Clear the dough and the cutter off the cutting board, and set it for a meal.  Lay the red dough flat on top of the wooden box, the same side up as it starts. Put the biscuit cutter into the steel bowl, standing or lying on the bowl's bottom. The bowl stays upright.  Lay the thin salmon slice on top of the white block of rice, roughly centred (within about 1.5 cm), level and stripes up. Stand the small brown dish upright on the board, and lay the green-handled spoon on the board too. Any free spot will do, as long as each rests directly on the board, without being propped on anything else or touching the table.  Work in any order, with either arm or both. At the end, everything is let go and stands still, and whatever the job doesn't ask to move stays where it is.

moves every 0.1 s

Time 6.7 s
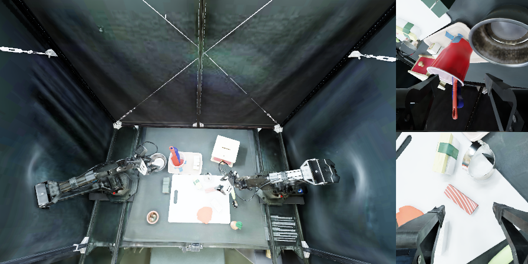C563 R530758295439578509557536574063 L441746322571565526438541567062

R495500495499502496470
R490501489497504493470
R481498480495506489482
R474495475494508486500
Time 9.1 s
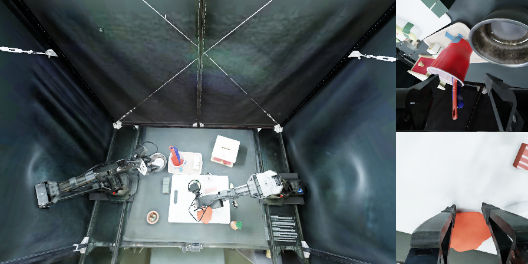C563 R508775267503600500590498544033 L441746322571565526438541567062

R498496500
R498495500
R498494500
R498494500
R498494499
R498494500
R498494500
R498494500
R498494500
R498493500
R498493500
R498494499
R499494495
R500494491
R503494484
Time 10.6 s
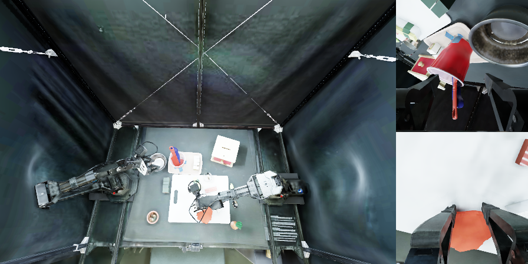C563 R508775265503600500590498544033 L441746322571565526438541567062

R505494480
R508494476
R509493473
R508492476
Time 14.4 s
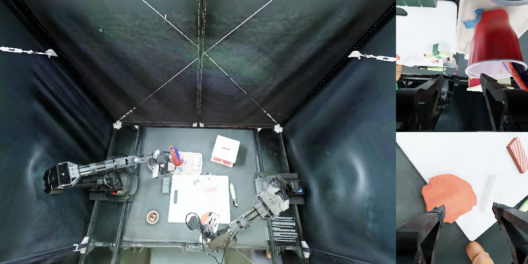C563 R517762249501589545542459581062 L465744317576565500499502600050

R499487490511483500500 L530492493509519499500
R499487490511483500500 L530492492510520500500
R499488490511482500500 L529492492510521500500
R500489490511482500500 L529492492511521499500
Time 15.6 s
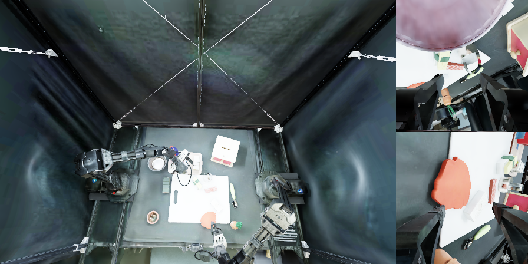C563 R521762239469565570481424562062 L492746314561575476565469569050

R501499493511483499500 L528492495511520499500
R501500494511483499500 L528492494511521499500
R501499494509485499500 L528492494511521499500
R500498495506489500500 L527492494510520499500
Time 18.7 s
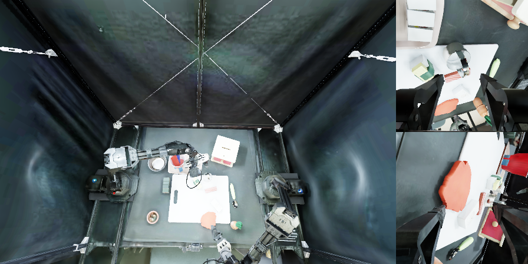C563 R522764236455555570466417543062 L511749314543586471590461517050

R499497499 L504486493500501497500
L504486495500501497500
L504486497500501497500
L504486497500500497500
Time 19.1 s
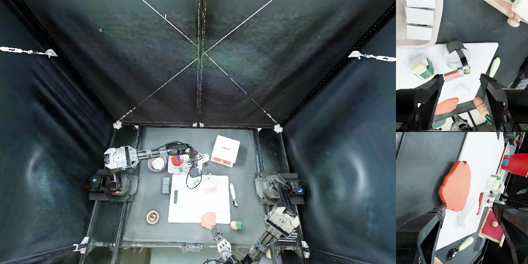C563 R522764236455555570466417543062 L511749313543586471590461517050

L503487497500500497500
L503487497500500497500
L503487497500500497500
L503487497500500497500
L503487497500500497500
L503487497500500497500
L503488497
L503492497
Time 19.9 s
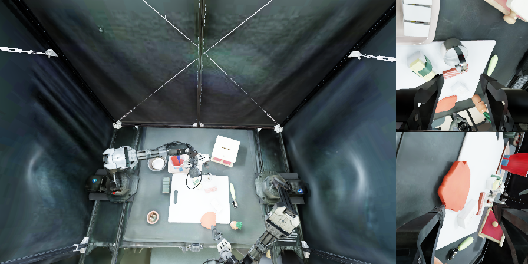C563 R522763236454555570466417544062 L512746312544585470590459517050

L502495499
L501498500
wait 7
L502500499500500503500
L504501497500500507500
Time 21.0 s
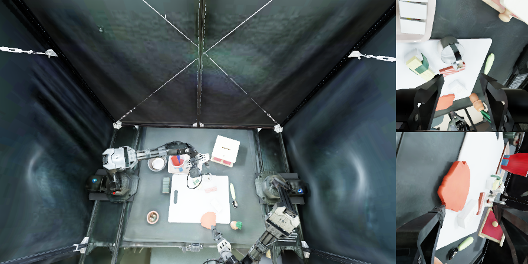C563 R522763236454555570466417544062 L513744312544585471590459517050

L506506495499501513500
L508511494498501518500
L509514494498502521500
L509514493499502521500
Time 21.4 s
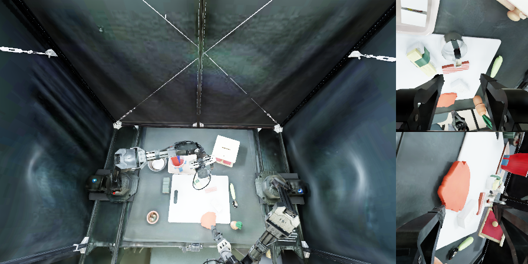C563 R522763236454555570466417544062 L517745310527591468596478518050

L509515494499502519500
L508518495499501518500
L504521497499501513500
L501522499500501508500
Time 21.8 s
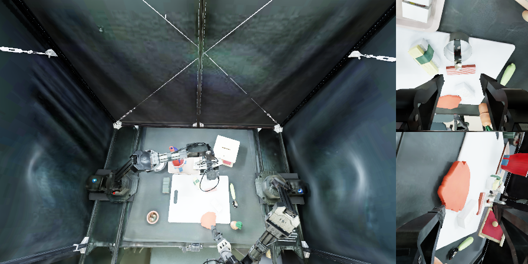C563 R522763236454555570466417544062 L520750308510594467598496518050

L500520500500501504500
L499514501
L499513501
L498513501
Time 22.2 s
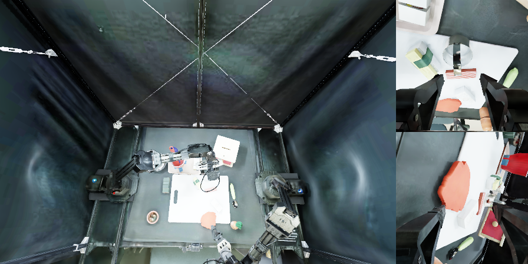C563 R522763236454555570466417544062 L520753308509594467598497518050

L498515501
L496517500
L496519500
L496515500
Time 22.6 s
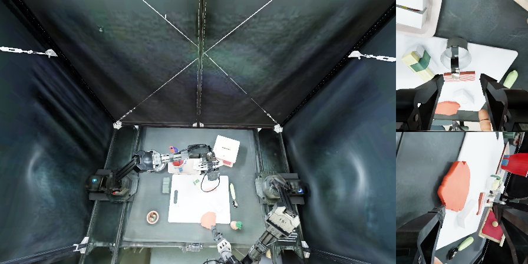C563 R522763236454555570466417544062 L521755308510594467598496518050

L495512500500501503460
L495510500500501503460
L495510500500501503465
L496509500500501502484
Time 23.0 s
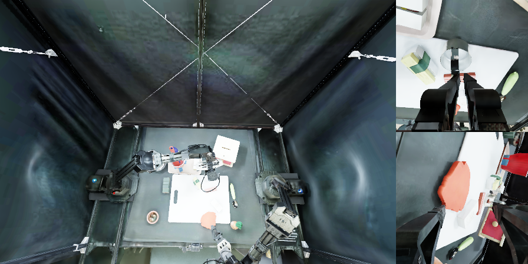C563 R522763236454555570466417544062 L521756308509594467598497518001

L496509499
L495509499
L495508499
L496507500
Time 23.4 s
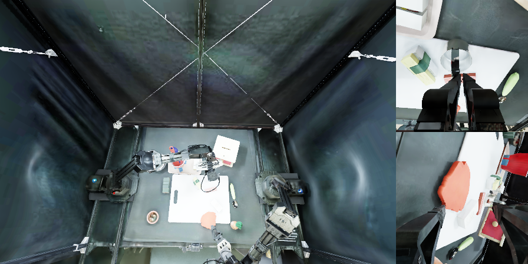C563 R522763236454555570466417544062 L520757308509594467598497518000

L497507500
L497507501
L497507501
L498506500
L498506500
L497507501
L498506500
L498505500
L498506500
L498506501
L498506501
L498506500
L498505500
L498505500
L498505500
L498504500
L498504500
L498504500
L498504500
L498505501
L498504500
L498504501
L498504501500500501540
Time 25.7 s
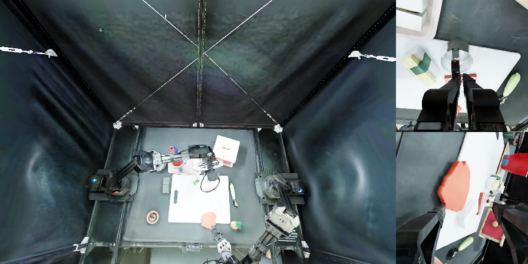C563 R522763236454555570466417544062 L520757308509594467598497518005

L498503500500500501540
L496506499500500502532
L494509497499500502513
L494509497
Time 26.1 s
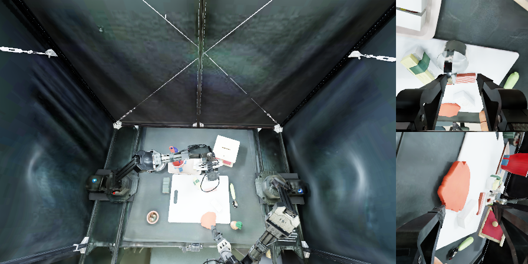C563 R522763236454555570466417544062 L521757308510594467598496518040

L492512496
L491514496
L492514495
L493514497500501503460
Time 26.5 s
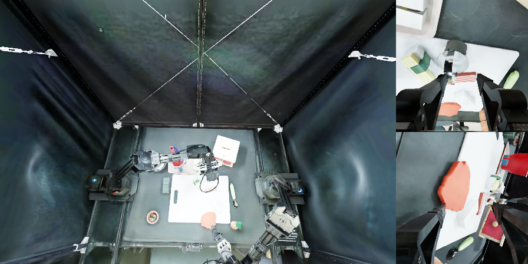C563 R522763236454555570466417544062 L520757308511594467598495518034

L493514497500501504460
L494513497500501503474
L496511497500500503494
L496511497
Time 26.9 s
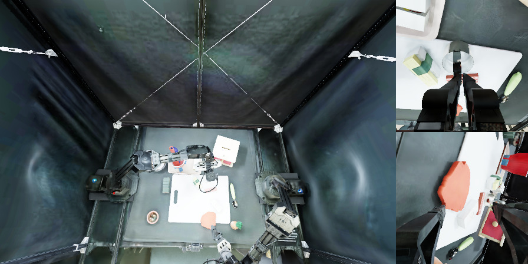C563 R522763236454555570466417544062 L519757308510594467598496518000

L496511497
L496511497
L497512497
L497513497
L497513497
L497512497
L497512497
L497512497
L497512496
L497513496
L497512496
L497512497
L497512496
L497512497
L497512497
L497512497
L497512496
L497513497
L497512496
L497512497
L497513497
L497512496
L497512497
L497512496
L497512497
L497512497
L497503497
L497494497
L496487498
L497479498
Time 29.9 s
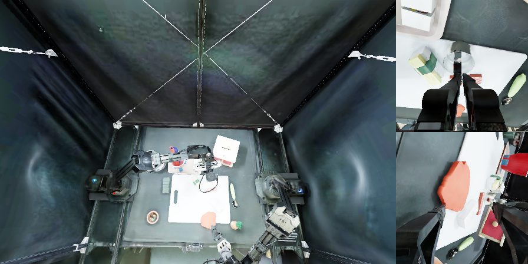C563 R522763236454555570466417544062 L517757308506594467599500517000

L500481499500500499540
L503484499500499498540
L505487499500499497534
L505487500500499497514
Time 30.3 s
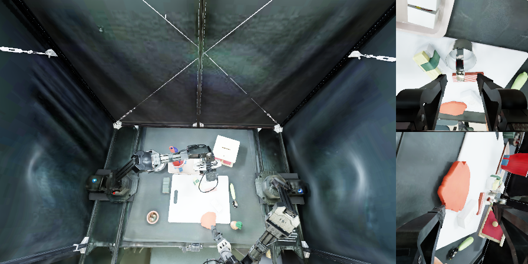C563 R522763236454555570466417544062 L517755308505594467599501517042

L504488500500499497500
L504489500500499497500
L504489500500500497500
L503490500
L503495499
L503501499500499497500
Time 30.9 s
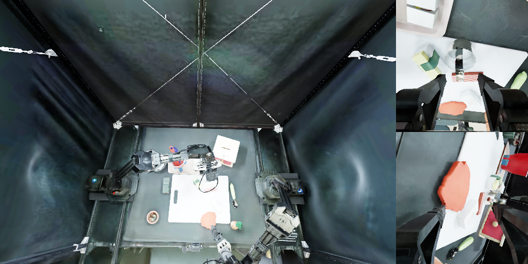C563 R522763236454555570466417544062 L517756308505594467599501517043

L502505498
L501505499
L501504498
L501500498
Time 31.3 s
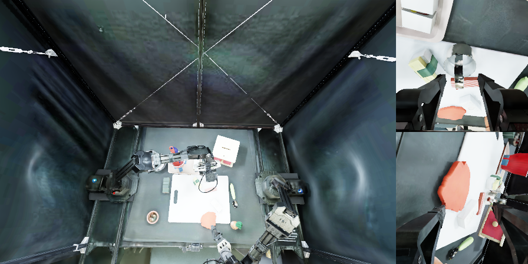C563 R522763236454555570466417544062 L517759308506594467598500517043

L501500498
L501500498
L501502498
L501502498
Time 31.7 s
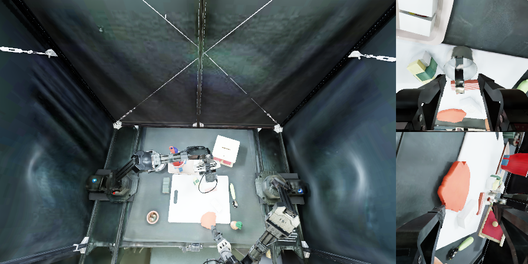C563 R522763236454555570466417544062 L517762308506594467598500517043

L501501498
L501498498
L501496498
L501495498
L501496498
L501496498
L501496498
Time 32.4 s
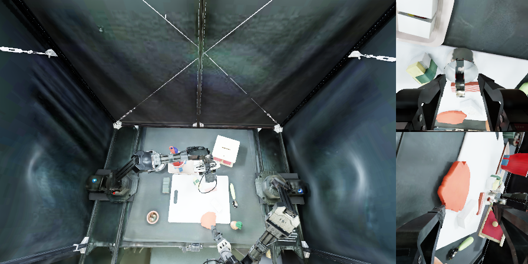C563 R522763236454555570466417544062 L517763308506594467598500518043

L502495498
L502495498
L502495498
L502494498
L502494498
L502495498
L502495499
L501495500
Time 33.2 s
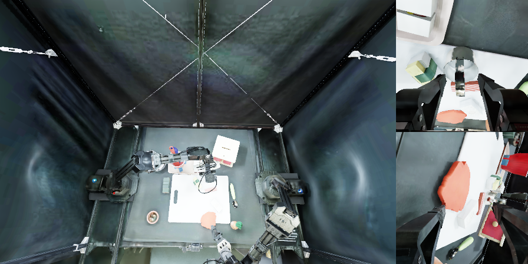C563 R522763236454555570466417544062 L517763307506594467598500518043

L501495500
L501496500
L501495500
L501495500
L501495500
L501495500
L501496500
L501496500
L501495500
L501495500500500499460
L501495500500500499460
L501496501500500499471
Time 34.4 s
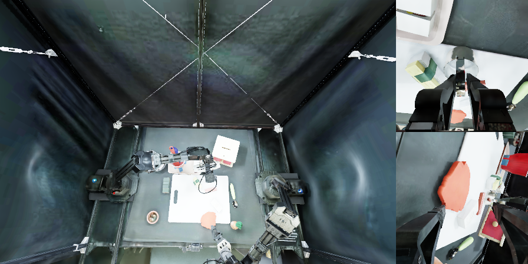C563 R522763236454555570466417544062 L517763307506594467598500518008

L501495501500500499490
L501495501500500499495
L501496501500500499495
L501496500500500499495
L501495501
L501496501
L501495500
L501496501
L501496501
L501496501
L500496501
L501496501
L501496501
L501496501
L501496501
L501496501
L501496501
L501496501
L501496501
L501496501
L501497501
L501497501
L501485501
L500474501
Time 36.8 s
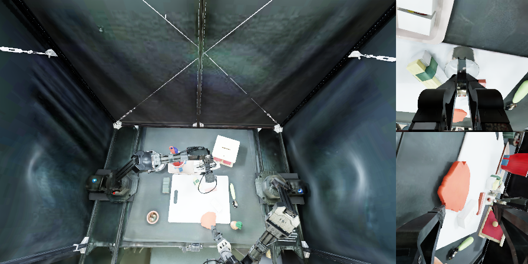C563 R522763236454555570466417544062 L517761307506594466599500517006

L502454502
L502441502501497499495
L490438500501496499495
L478442498501495499495
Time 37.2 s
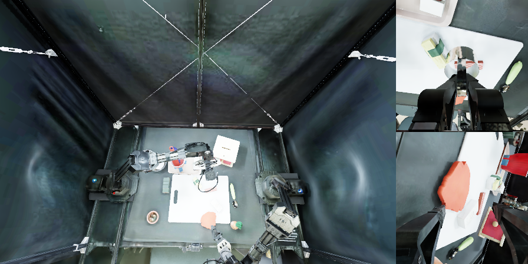C563 R522763236454555570466417544062 L516746307506594466598500519006

L468461496501496499495
L461482494500496500495
L459495494500496500495
L472500496500497500495
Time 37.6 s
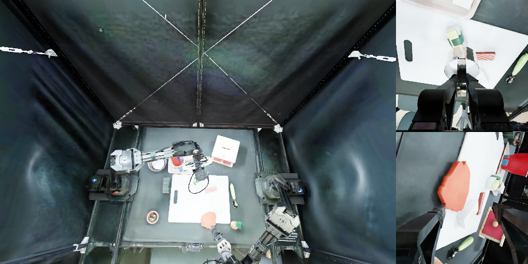C563 R522763236454555570466417544062 L502734304510594467597498524006

L472502496500497501495
L467504495500497501495
L461502494500496501495
L472503497
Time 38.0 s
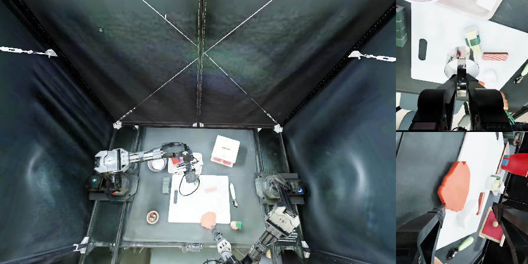C563 R522763236454555570466417544062 L491733302512594468596497527006

L472505499500497501495
L466507500500496502495
L460506500500495501495
L472506502500496501495
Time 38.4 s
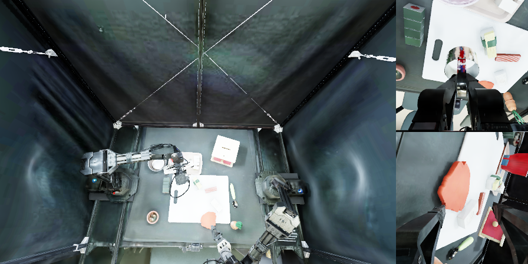C563 R522763236454555570466417544062 L480733300513594468595497530006

L472507508500496502495
L467510510499495503495
L461511513499494503495
L473509510500496502495
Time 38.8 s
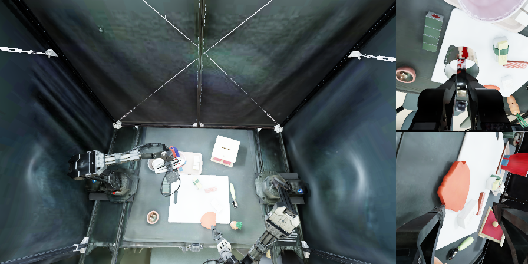C563 R522763236454555570466417544062 L469733302515594469594497534006

L474511513499496502495
L470513518499495503495
L464514524499493503495
L475512518499495503495
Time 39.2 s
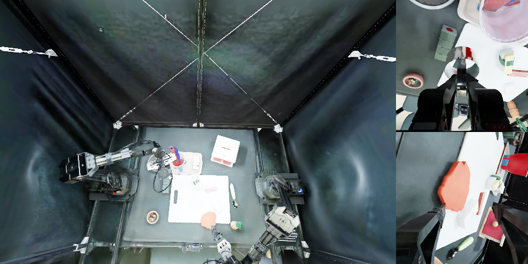C563 R522763236454555570466417544062 L459735308517594470592496538006

L477514519499496503495
L474515523499496503495
L470516530499494503495
L478514522498495504495
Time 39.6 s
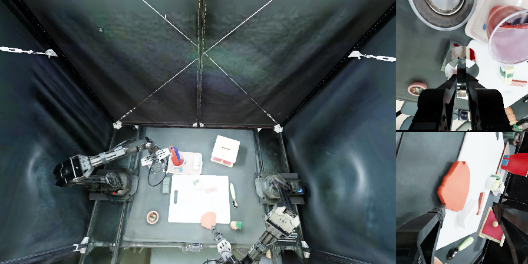C563 R522763236454555570466417544062 L451736315519594472591495542006

L478515521498495504495
L475517524498495504495
L470517530498494504495
L478514522498495504495
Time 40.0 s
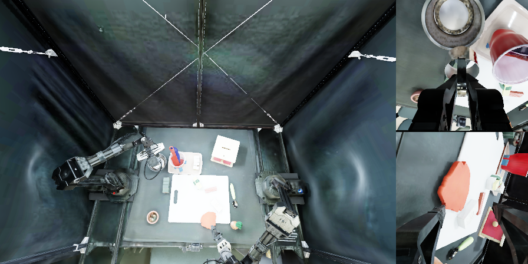C563 R522763236454555570466417544062 L443739324520594473588495546006

L480521518498496504495
L480529517497497503495
L483538515497496503495
L488543509497496504495
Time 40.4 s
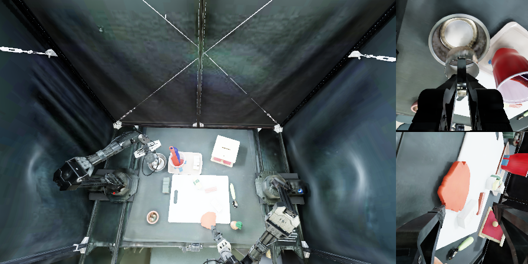C563 R522763236454555570466417544062 L438746329520594474587495549006

L494542502497498504495
L495538500497499503495
L496533499497499503495
L496523499497499503495
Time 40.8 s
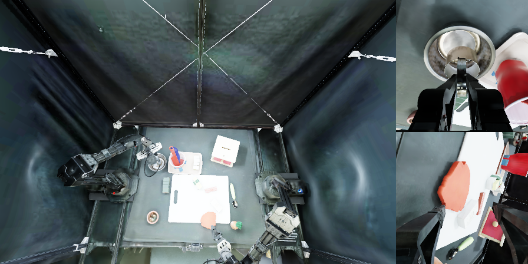C563 R522763236454555570466417544062 L438756330520595475587495549006

L495521498496499503495
L495521498496499503495
L495521498497499503495
L495519498497499503495
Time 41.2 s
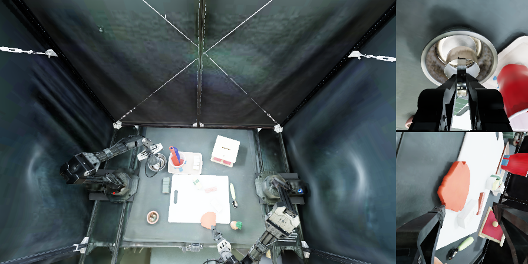C563 R522763236454555570466417544062 L438760330520594474587495549006

L495518498497499503495
L495518497497499503495
L494516497496499503495
L494512497496499503531
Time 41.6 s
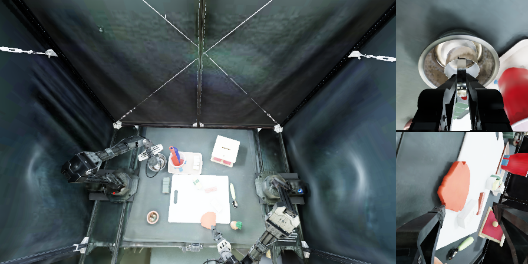C563 R522763236454555570466417544062 L438762330521594474587494549010

L494510498497499503531
L494510498497499504523
L494510497497499504505
L494510497497499503500
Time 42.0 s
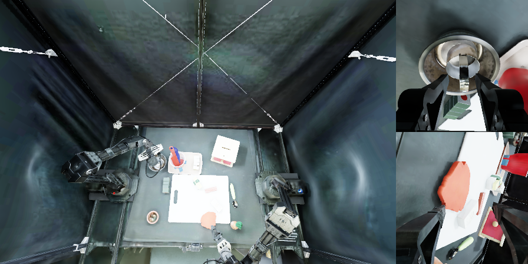C563 R522763236454555570466417544062 L438762330520594474587495549036

L494510497496499503500
L494510497496499504500
L495507498497499504500
L496506498497499503500
L497506498497499503500
L497506499497499503500
L497506499497499503500
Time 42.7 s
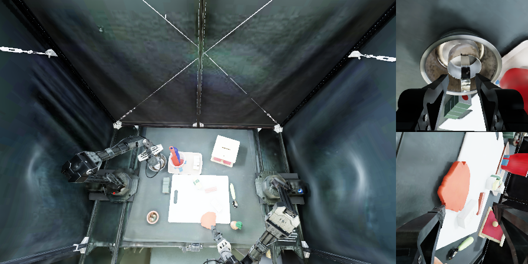C563 R522763236454555570466417544062 L437762330520594473587496549036

L497506500498499502500
L498506500498499502500
L498506500498499503500
L497506500498499503500
L498506500498499502500
L498506500498499502500
L498506500498499502500
L497506500498500502500
L497506500498500502500
L497506500498499503500
L498506500498499503500
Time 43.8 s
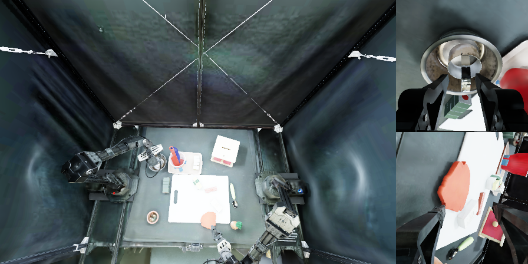C563 R522763236454555570466417544062 L437762330520594473587496549036

L498506500498499502500
L498494500498499502500
L498483500498500502500
L498470494498496502500
